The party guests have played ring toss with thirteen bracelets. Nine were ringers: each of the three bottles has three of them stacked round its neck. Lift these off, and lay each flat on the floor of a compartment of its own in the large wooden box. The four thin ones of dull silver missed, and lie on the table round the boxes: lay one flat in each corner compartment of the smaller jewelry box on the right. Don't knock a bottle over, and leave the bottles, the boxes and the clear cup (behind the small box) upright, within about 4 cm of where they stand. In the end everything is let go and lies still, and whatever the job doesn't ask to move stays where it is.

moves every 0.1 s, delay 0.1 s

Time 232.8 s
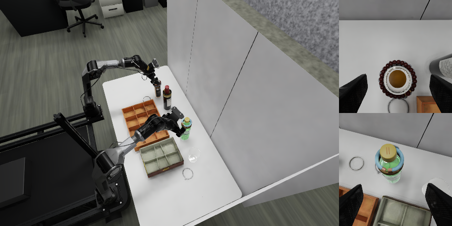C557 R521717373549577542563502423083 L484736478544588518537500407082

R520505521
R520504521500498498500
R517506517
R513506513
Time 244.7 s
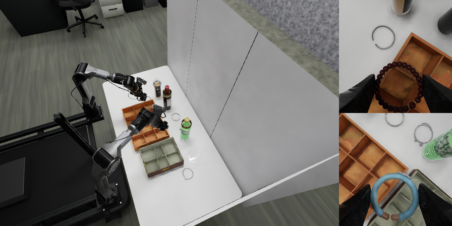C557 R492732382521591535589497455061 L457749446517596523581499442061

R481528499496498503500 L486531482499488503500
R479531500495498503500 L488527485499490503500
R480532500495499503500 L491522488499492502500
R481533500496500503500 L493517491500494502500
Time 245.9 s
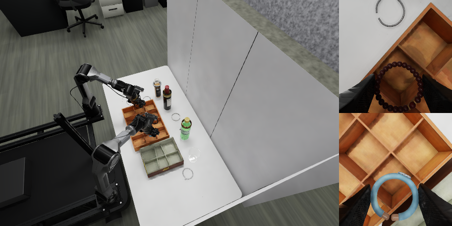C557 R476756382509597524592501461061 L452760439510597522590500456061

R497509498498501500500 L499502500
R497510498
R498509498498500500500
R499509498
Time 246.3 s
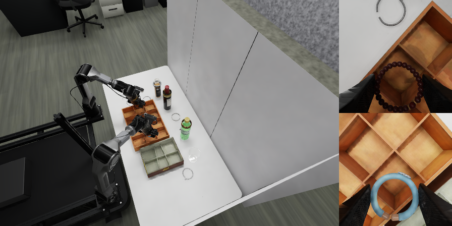C557 R474759382509597523592501461061 L451761439510597522590501456061

R500507498
R501504498
R501503498
R502502498
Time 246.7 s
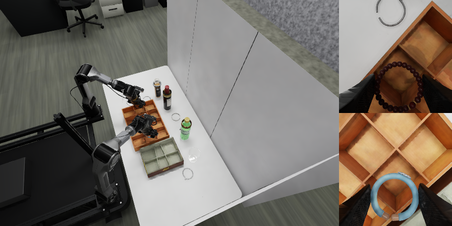C557 R474760382508597523592501461061 L452761439510597523590501456061

R502502498
R502502498
R502502498
R502502498
R502502498
R501501499
hold
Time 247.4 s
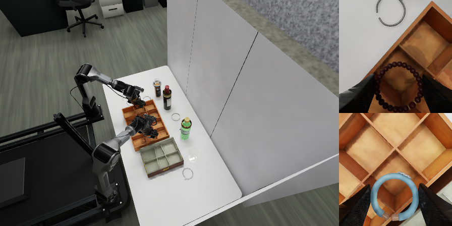C557 R474761381509597522592500461061 L452761439510597523590501455061

hold
hold
R500510501 L500511499
R501521502 L501522497
R501526502 L501527497
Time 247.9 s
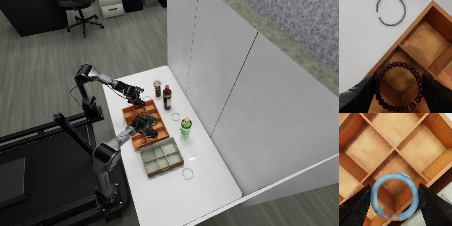C557 R474762382509597522592500461061 L451762439510597523590502456061

R500525502 L501526498
R500521501 L501522499
R500518501 L501520500
R500511501500500500514 L500513500500501500514
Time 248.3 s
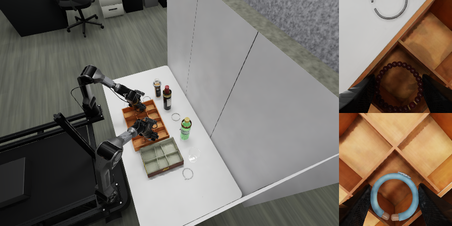C557 R474771382509597522592500461061 L451771438509597523590502456061

R500505501500500500505 L500506500500501500505
R500503499 L499503500
R499504498 L497505500
R499503498 L497504500
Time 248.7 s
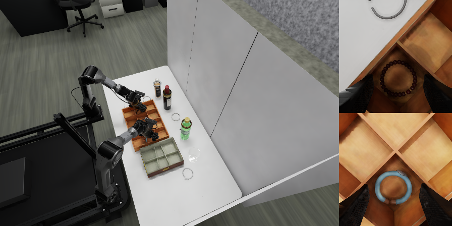C557 R474772382510597523593499462066 L452772438511597523590501457066

R499503498 L497504499
R499503498 L497504499
R500492500 L499492499
R500481501 L500480500
R506463501500502501516 L504462504500504500517
R512447502503503499516 L507446508501505499517
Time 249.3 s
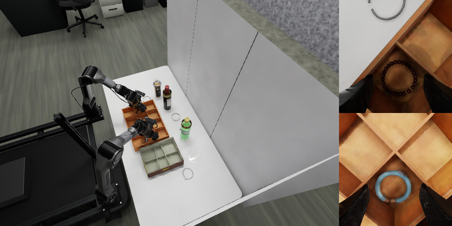C557 R474770382509597521592500462070 L453770438510597523589502454070

R522447500506506497508 L511451517502509497508
R531454498508508495500 L512463524503511496500
R534463495508510495500 L512474527503513496500
R536466494508510494500 L513478528503514496500
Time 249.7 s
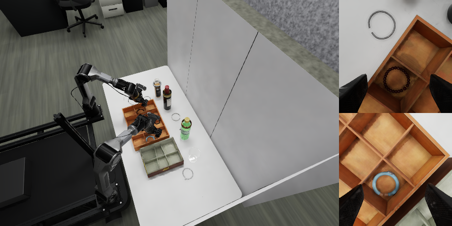C557 R481756383514596526590499456081 L456757443515596524583501445082

R537465494509510494500 L516477528503515495500
R538465495509510493500 L518477527503515493500
R539464496510510493500 L519476526503515493500
R539463496510510492500 L519476526503515492500
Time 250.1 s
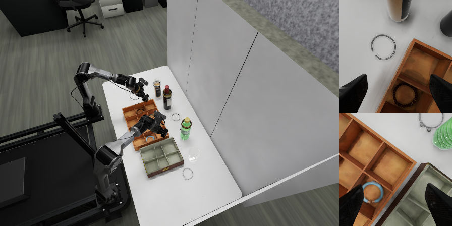C557 R492748381522593531584498446081 L460753452521595525573502431082

R539463496510510492500 L519475526503514492500
R540462496510510492500 L518475526503515492500
R540462496511510492500 L519474527503515492500
R540463496510510492500 L519474526503515492500
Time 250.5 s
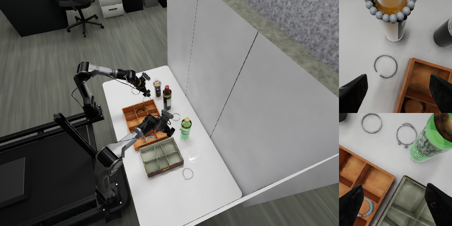C557 R504739380532588536578498437081 L465748461529593523560501420082

R541466497510509492500 L521475527503515492500
R542470499509509492500 L522478528503515493500
R542474499509509493500 L522481528503515494500
R537486505506507494500 L525492524502511495500
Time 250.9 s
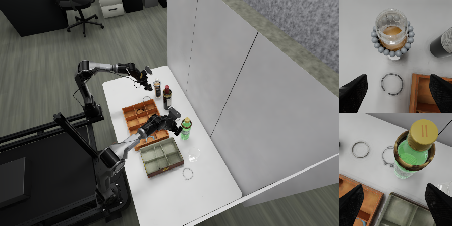C557 R517730380542581541571499429081 L471742470538590520546501411082

R531495508504505496500 L526499519501507495500
R525501510503503497500 L524503515501503496500
R520501508502502498500 L521502512501502496500
R517498506502502497500 L517499510501501496500
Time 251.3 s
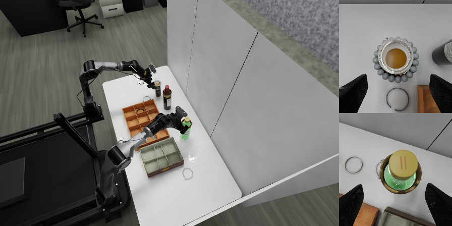C557 R526731383546578542567500426081 L478744475541589518537501407082

R514497505502501497500 L514498509500501496500
R512497503 L512497507500500496500
R511497503 L511497507500499497500
R511497503 L511497506500499497500
